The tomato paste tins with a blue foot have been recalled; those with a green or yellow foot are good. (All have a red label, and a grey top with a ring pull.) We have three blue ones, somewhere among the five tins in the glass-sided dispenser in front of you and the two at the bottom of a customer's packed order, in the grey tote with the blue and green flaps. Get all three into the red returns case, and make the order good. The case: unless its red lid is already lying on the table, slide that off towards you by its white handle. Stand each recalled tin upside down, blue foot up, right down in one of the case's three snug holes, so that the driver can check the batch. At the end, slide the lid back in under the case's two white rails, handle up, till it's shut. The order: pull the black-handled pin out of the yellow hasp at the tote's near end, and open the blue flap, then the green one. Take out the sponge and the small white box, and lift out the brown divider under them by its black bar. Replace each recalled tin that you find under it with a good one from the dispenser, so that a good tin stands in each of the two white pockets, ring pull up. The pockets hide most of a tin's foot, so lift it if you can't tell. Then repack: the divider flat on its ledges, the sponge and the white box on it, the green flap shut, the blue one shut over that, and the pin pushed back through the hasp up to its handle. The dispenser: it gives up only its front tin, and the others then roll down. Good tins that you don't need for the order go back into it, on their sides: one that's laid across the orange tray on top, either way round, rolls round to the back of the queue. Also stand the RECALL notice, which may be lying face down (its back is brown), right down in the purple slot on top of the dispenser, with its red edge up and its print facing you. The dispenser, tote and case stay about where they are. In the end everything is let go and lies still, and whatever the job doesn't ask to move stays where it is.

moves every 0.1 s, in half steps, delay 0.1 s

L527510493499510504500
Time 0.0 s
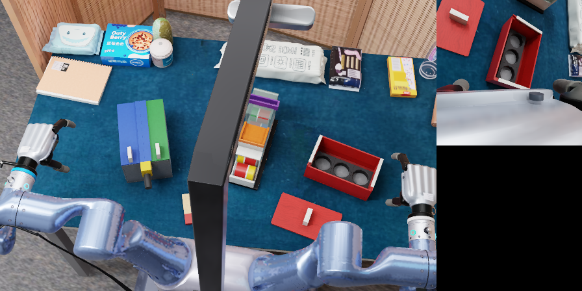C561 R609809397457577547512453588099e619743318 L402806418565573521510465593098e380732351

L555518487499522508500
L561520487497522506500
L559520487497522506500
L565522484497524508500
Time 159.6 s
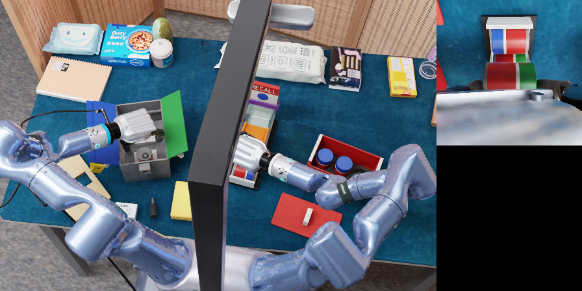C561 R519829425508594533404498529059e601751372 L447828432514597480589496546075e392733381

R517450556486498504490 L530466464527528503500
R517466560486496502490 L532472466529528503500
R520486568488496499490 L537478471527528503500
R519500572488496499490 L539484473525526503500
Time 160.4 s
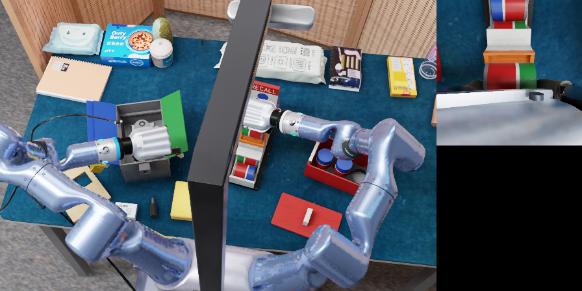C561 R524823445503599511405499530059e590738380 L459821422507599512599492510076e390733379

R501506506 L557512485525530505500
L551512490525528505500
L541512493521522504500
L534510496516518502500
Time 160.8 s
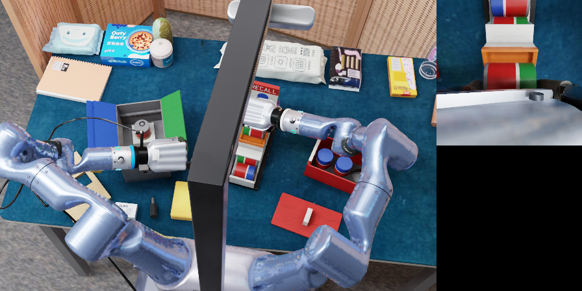C561 R524826446503599510404500529059e588740382 L471823418509596528599494488076e392738382

L518506498510510503500
L514504500508508503500
L516506498508510503500
L518506496508510501500
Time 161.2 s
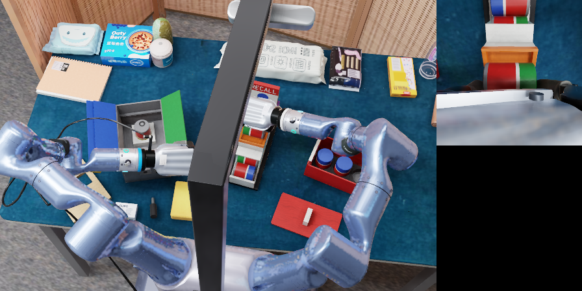C561 R524826446503599510404500529059e588740382 L475824417510594534598497480076e393740385

L512506499508508501500
L510504499508506501500
L510504501508506501500
L512504499506508503500
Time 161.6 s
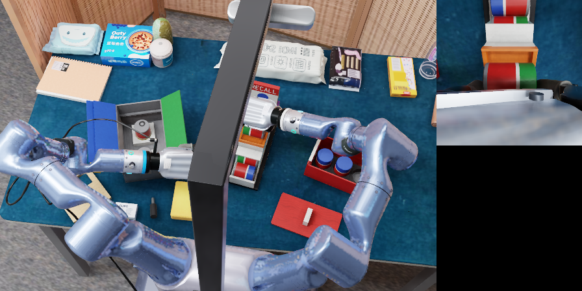C561 R525826447503599510404500529059e588740382 L478825417512592538597498475076e394742386

L510504499506506503500
L504502501
hold
hold
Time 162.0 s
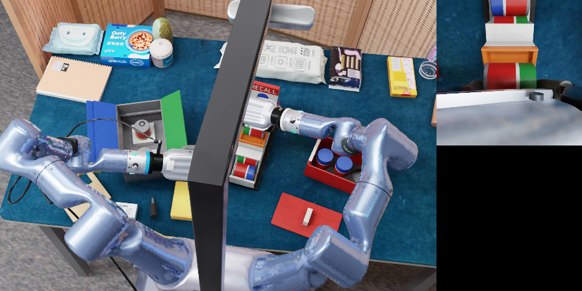C561 R525825447503599510404500529059e588740382 L480826417512591541596500472076e395743387

hold
R500504500
R500508500
R500516498
R500520498
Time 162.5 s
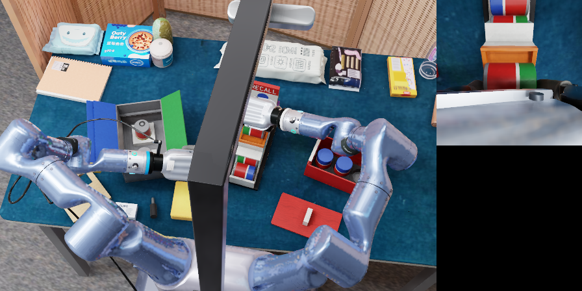C561 R524826447503599510404500529059e588740382 L480826417512591541596501472076e395743387

R502514498500500500524
R502506498500500500524
R502502500500500500517
R502504500
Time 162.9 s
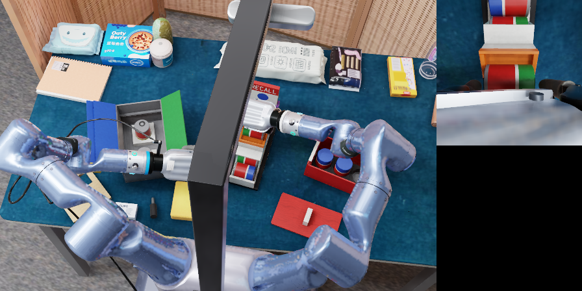C561 R524828447503599510404500529069e587742382 L480826417512591541596501471076e395743387

R502504498
R502504498
R502504498
R499490492
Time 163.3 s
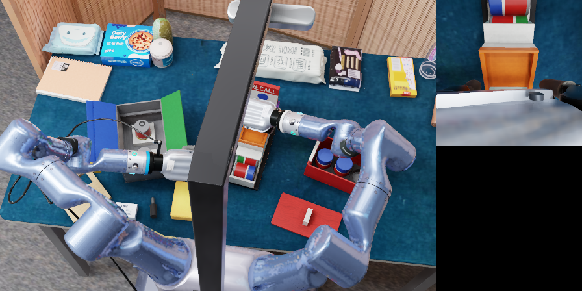C561 R524828447503599511404500529070e588742382 L480826417512591541596501471076e395743387

R498474484
R496464484
R494462485
R495478491
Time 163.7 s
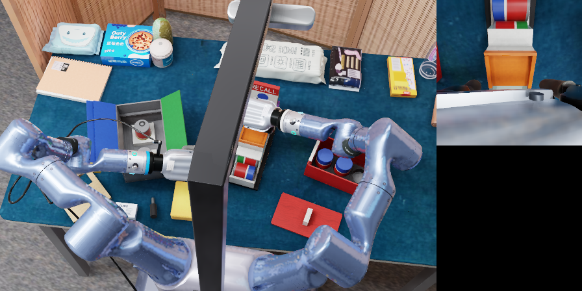C561 R524823444503599510404500529070e589737380 L480826417512591541596501471076e395743387

R498494496
hold
hold
hold
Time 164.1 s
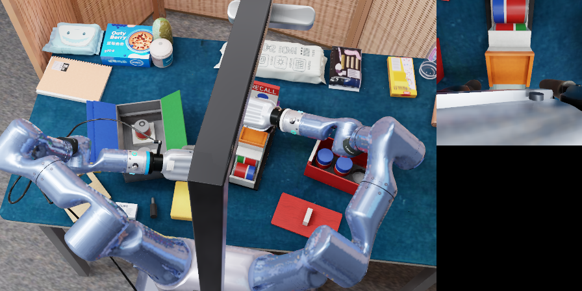C561 R524821443503599510404500529070e589735379 L480826417512591541596501471076e396743387

hold
L526512497
L554524493
L569526490
L567526492
L567526492
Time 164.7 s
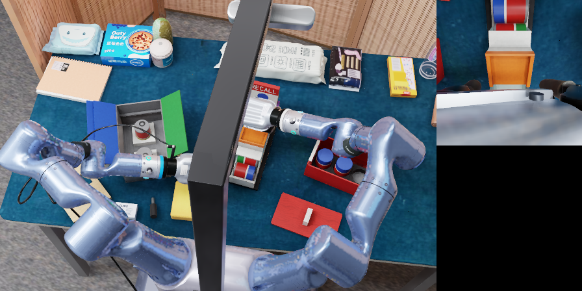C561 R524821443503599510404500529070e590735379 L490830416511590541596501472076e398749390

L562524492
L540514495
L532512498
L530514500
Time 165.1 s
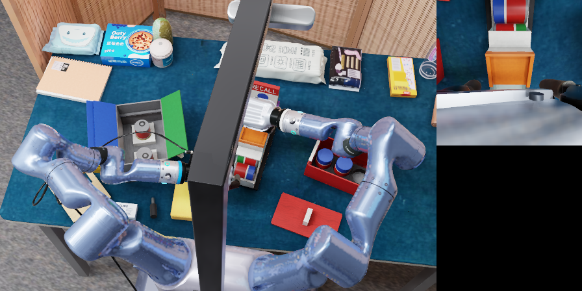C561 R524821443503599510404500529070e590735379 L500834414512591541596501471076e402757392

L532512498
L524510501
L520508500
L516506500
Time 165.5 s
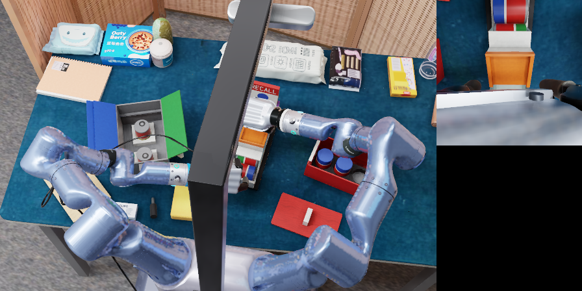C561 R524821443503599510404500529070e590735379 L506837413512591541596501471076e404762393

L514506500
L514506502
L512506503
L514506500
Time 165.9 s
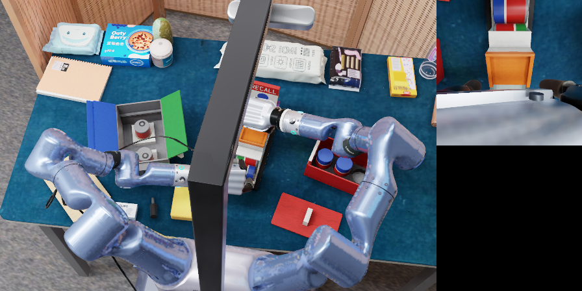C561 R524821443503599510404500529070e590735379 L508838413512591541596501471076e406764394

L508504501
L504502501
hold
hold
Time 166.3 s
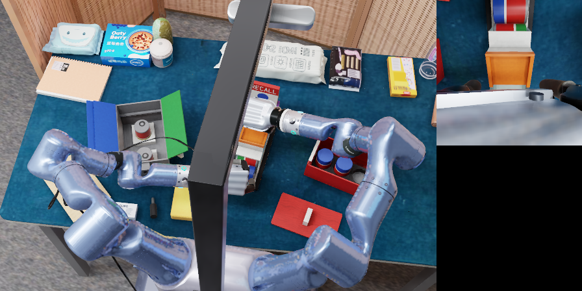C561 R524821443503599510404500529070e590735379 L510838413512590541596501471076e407765394

hold
L517506524
L532514544
L532524550
L525532543
L513542527
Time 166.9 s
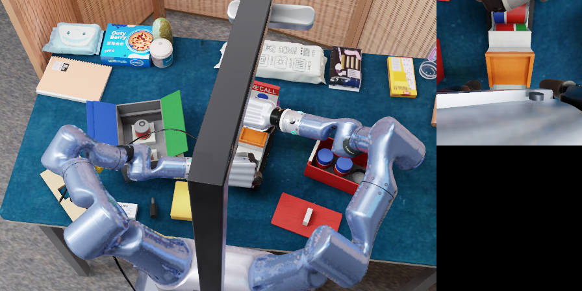C561 R524821443503599510404500529070e590735379 L515842420512591540596500472076e414767398

L506548513
L499544504
L498534502
L498518500500500500460
